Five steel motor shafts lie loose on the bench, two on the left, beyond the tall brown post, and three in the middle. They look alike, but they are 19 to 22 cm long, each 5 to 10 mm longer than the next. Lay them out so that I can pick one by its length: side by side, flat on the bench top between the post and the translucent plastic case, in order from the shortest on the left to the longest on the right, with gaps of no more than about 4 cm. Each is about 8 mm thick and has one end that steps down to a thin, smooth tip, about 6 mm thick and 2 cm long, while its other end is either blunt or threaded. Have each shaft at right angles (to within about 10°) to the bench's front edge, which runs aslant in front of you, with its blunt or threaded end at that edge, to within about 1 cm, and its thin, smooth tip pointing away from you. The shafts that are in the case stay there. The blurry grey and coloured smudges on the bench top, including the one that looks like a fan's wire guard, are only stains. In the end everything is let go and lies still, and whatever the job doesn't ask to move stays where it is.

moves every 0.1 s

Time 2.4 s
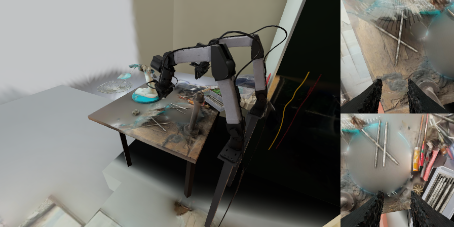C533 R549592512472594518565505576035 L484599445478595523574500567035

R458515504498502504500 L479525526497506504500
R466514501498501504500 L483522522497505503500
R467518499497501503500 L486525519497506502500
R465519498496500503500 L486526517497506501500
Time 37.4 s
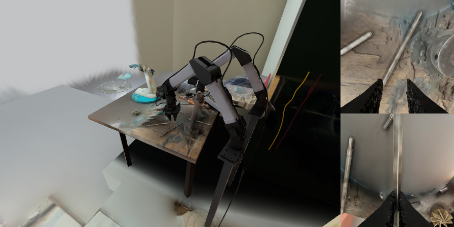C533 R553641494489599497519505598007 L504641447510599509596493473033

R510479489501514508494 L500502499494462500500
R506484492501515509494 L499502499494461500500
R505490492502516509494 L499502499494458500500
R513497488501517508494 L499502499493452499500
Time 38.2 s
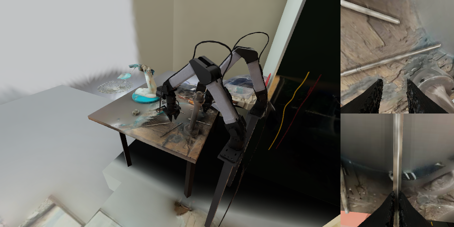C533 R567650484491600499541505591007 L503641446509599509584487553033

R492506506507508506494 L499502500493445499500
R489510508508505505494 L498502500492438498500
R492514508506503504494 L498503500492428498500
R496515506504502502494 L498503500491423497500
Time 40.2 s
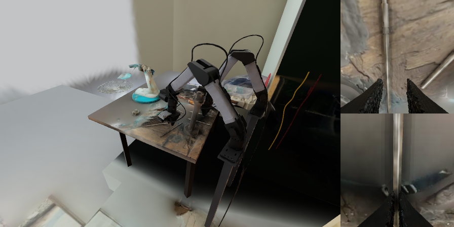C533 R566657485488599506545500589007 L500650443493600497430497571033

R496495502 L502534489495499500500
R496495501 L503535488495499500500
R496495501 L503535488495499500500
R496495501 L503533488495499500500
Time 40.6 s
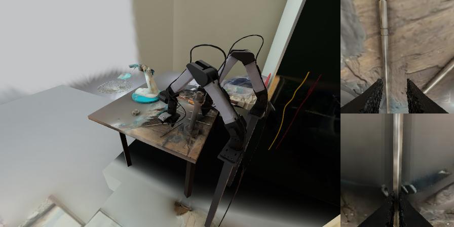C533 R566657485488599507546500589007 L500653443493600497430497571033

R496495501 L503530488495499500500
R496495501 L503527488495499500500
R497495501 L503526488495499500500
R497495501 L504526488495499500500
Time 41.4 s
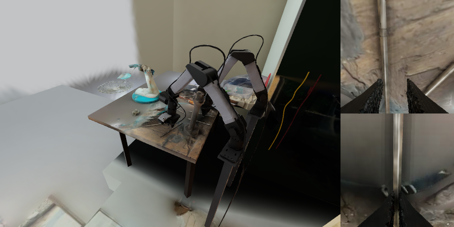C533 R566657486488599507546500589007 L499654443493600498430497571033

R497495501 L503525488495499500500
R497496501 L503524488495499500500
R499498500 L503524488495499500500
L503524488495499500500
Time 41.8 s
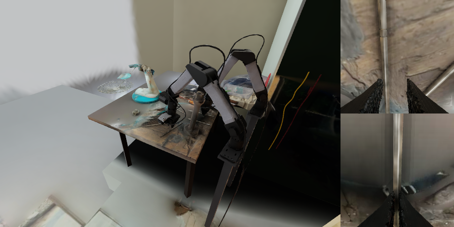C533 R565656486486599507546500589007 L499654443493600498430497571033

L504524488495499500500
L504524488495500500500
L503521489495500500500
L501517491495500500500
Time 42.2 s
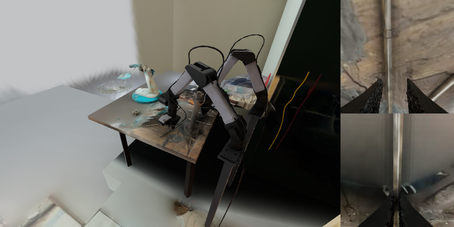C533 R565656486486599507546500589007 L500656442494600497430498571033

L500515492496500501500
L500515492496500501500
L500514492496500501500
L500514492496500501500
L500514492496500501500
L500514492496500501500
L500514492496500501500
L500513492496500501500
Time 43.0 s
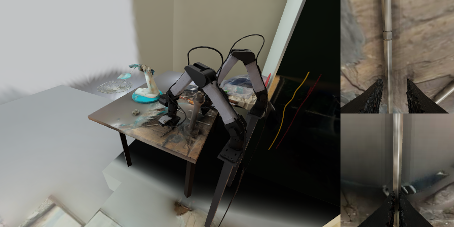C533 R565656486486599507546500589007 L500658442494600496430499571033

L500509493496500501500
L499504496
L499502497
L499502497
L499502497
L499502497
L499502497
L499502497
L499502497
L499503497
L499502497
L499502497
R500506500 L499502497
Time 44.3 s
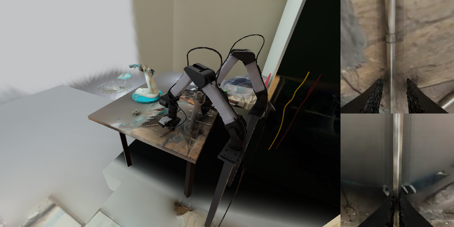C533 R565656486486599507546500589007 L501659441494600495430500571033

R500512500 L499502497
R500512500 L499504497498500501491
R502512500 L499506497498500501491
R504511499499500498515 L499506498499500501471
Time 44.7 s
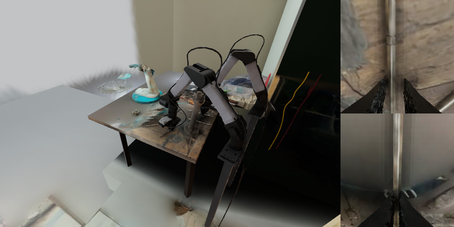C533 R564656486483598508546501589008 L500659441493600494430500571017

R506511499499500497515 L500506498499500500475
R506509499499500496512 L500492500500500500492
R507507498499500496500 L500478501500500500495
R507493499499500496500 L502458507500500500495
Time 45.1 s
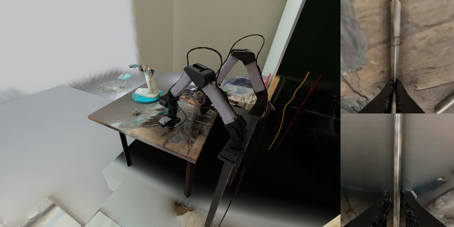C533 R563656486483598508546501589021 L500659440493599493430500571006

R507479499499500496500 L503438513500500500495
R508458503498501497500 L507424525501508501495
R507464503498501497500 L504432526503507502495
R508457507498501496500 L513434530502514501495
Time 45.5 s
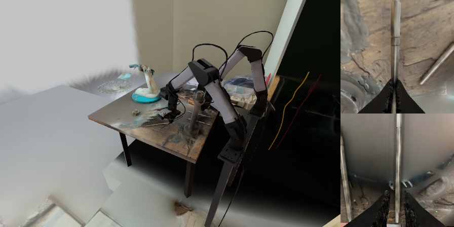C533 R562644486480598509546501589021 L500646446492599493433500574006

R513462512496503495500 L521447526500516499495
R518461517494504495500 L525451527500519499495
R518460519493505496500 L526453530501519499495
R514473511494502496500 L519458522502514500495
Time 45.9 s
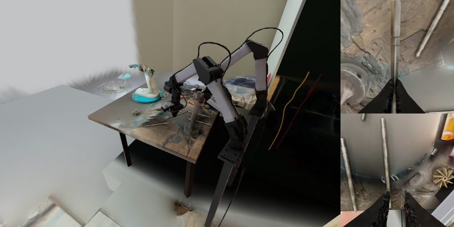C533 R565631494480597510552502585021 L506639454492599492446502584006

R514477509493501496513 L519459524503514501495
R516477512492501496513 L522462524502515500495
R516470518491502498507 L527460531503517500495
R512474516492501499500 L522463527503514501495
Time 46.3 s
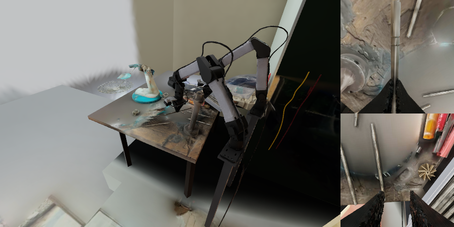C533 R569624500481598508557504582033 L511634461491599494458502591006

R511474515492500500500 L525470525503514500495
R512476515490499500500 L527475523501515499495
R513473520489500502500 L530475528502517499495
R510477515491500502500 L525477524502514500495
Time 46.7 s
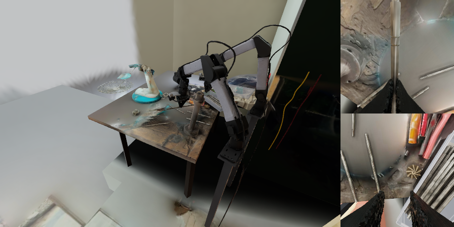C533 R572616509479598506561509579033 L517629469489599497471499596006

R510477515491499503500 L528486522500514499495
R510477515491498503500 L530491520499514498495
R510473521490499505500 L532492525499516498495
R509479517491499504500 L527493520500514498495
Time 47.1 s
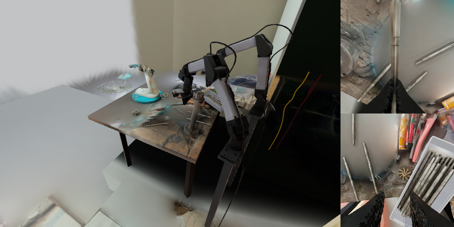C533 R575608518474596504564514576033 L525629477489599499483499599006

R509483516491499504500 L529494519499514499495
R510485517490498504500 L530496519499515499495
R510482523489499505500 L533497524499517500494
R508489518490499503500 L528496519499514500494
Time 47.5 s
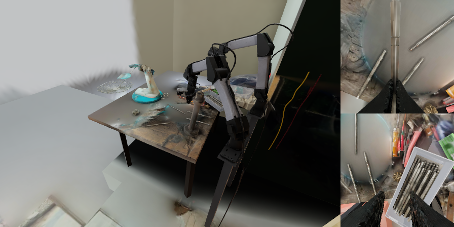C533 R578599528468595505565518573033 L533630483488599500497500600006

R510500518489499501500 L529499517499514500494
R513509518487499500500 L530501517499515501494
R513509523488500500500 L531502520499517502494
R515519521489501498500 L536507523499519502494
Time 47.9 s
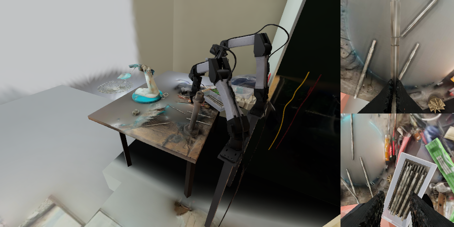C533 R582597537467594504568521570033 L541633488487599500511502599006

R512529512490500496500 L539509524500521502494
R508535503490499494500 L533509520500519502494
R505536498491498495500 L530513519501519502494
R504535497493498496500 L529517522502519503494
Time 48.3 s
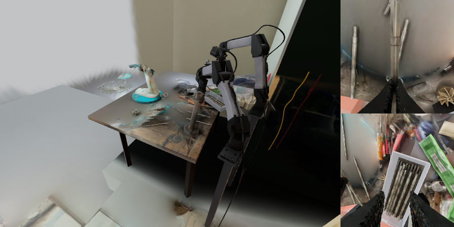C533 R585602540469595501570522568033 L551639491486599498528506596006

R504533496493498496500 L525517521503518503494
R502528499494498497500 L521520518504515500494
R500522502496498498500 L515519515505512498494
R501521501496498498500 L510519511504510496494
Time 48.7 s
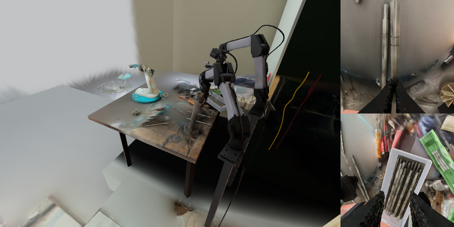C533 R585605539470596500570522568033 L556647495484599501542506590006

R501521500495498498500 L509515508503507496494
R502521500495498497500 L509515507503505495494
R502520500495498498500 L509512506503503494494
R502520500495498498500 L508511505503501493494
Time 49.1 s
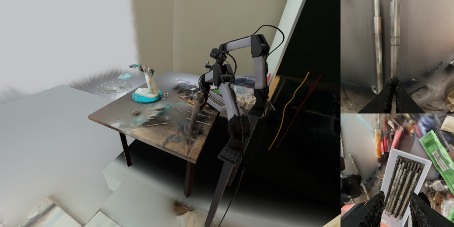C533 R585605539470596500570522568033 L557652495486599502546505589006

R502520499495498498500 L509510505503501493494
R501520499495498498500 L508508504503501494494
R501520499494498497500 L506507504502501495494
R501519499495498498500 L505507505502501496494
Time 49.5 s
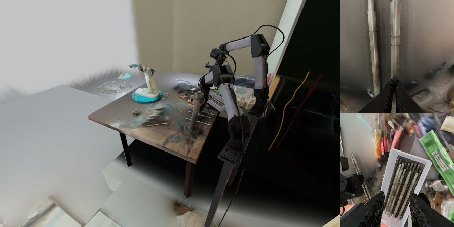C533 R585605539471596500570522568033 L558655495488599502546503589006

R501519499495498498500 L505508505502501496494
R502519499495498498500 L505506505502501496494
R502519499495498498500 L505502505503500496494
R502519499495498498500 L505500505503500496494
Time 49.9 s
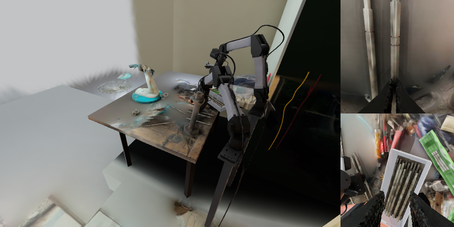C533 R585605539471596500570522568033 L558658495488599502546503589006

R502519499495498498500 L505499505502500496494
R502519499495498498500 L505497505502500496494
R501517499495499498500 L505497505502500496494
R501512499496499499500 L505497505502500496494
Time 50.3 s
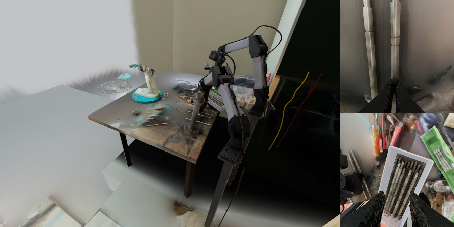C533 R586609539473596497570522568033 L558658495488599502546503589006

R500505499 L505497505502500496494
L505497505502500496494
L504497505502500497494
L503497505502500498494
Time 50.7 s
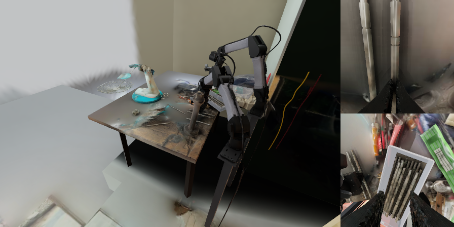C533 R586610539473596496569522569033 L559658495490600503546502589006

L502497505
L501497504
L500497504
L500497504
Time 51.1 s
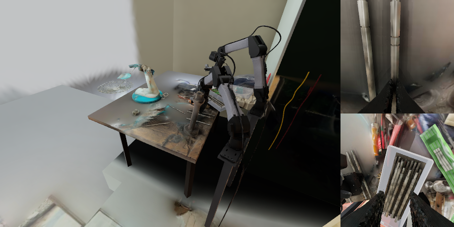C533 R586610539473596496570522568033 L559658495491600503546502589006

L500496504
L500497504
L500497504
L500497504
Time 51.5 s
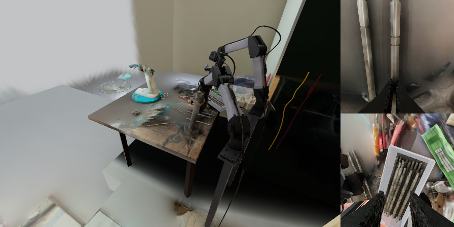C533 R586610539472596495569523568033 L559658495491600503546502589006

L500497504
L500497504
L500500504
L500504504
L500503503501500500515
L500503502501500500515
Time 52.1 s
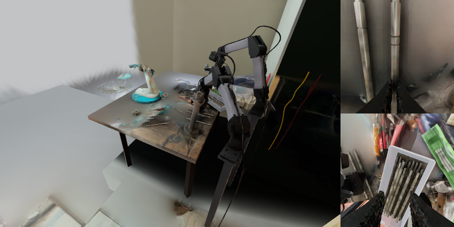C533 R586610539472596495569523568033 L559658496491600504546500589014

L500499501500501500512
L500497500
L500482500
L499468499
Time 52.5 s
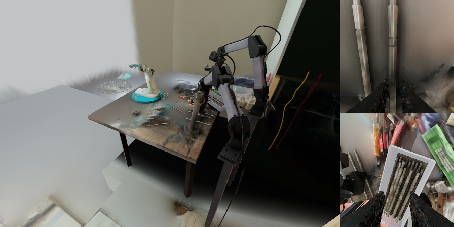C533 R586610539472596495569523568033 L559658497491599505546500589020

L494456495499499500500
L489446491
L485436490500498500500
L489444494
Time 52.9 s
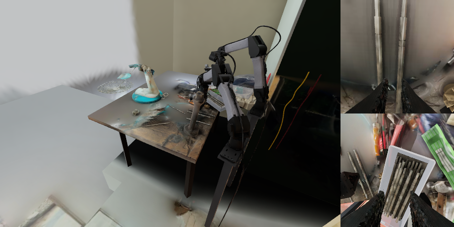C533 R586610539472596495569523568033 L556649496491600503544501590020

L484448491502496501500
L479455485501495501500
L472456479500492501500
L476463479500493500500
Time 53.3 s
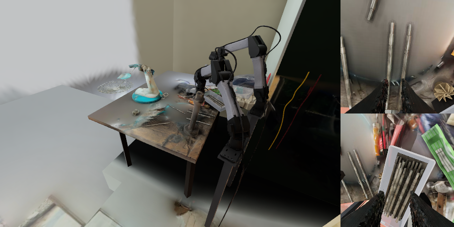C533 R586610539472596495569523568033 L548639494490599506538498592020

R492500497501500500509 L474467477499493500514
R484500494501501500509 L474471475499493500514
R477501491502501499500 L470472472499492501507
R479501492 L477475475499494501500
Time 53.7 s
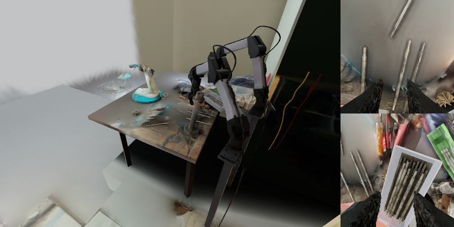C533 R582611536472596494568524569042 L538635489490599506530498595033

R473502492504502499500 L475474477500494501500
R470503494506504500500 L473475477500494501500
R463505493507504499500 L468476474500493501500
R470504495506504499500 L474478477500494501500
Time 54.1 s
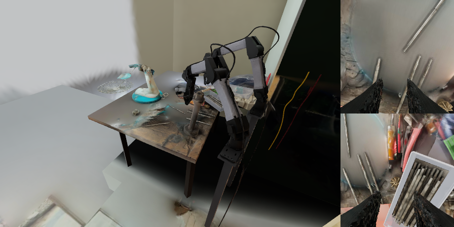C533 R573612531473596495567523570042 L527632484489599506521497598033

R470507496506505499500 L473479476500494501500
R468507497507506500500 L473480477500494502500
R462507496508506500500 L469480475500494502500
R467504498508505500500 L476480479500495502500
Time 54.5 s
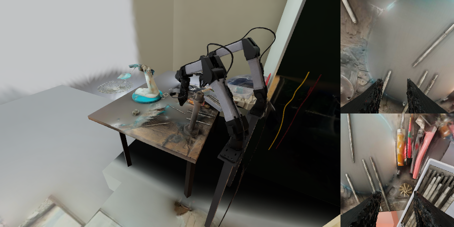C533 R564616526474597497568521570042 L517631479488599505513496599033

R466505497508505501500 L473479479500494503500
R466507498509505501500 L471478480501494504500
R461509497509505500500 L465477479501493505500
R468507498508505500500 L471477483501494505500
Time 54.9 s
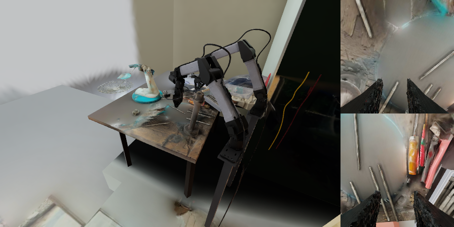C533 R554620523475597500568518571042 L507631473488599504504496600033

R467507497508505501500 L467476483501494506500
R467507498508506501500 L465476484501493507500
R460509497509505502500 L460477483500492508500
R467507498508504502500 L468481484499494507500
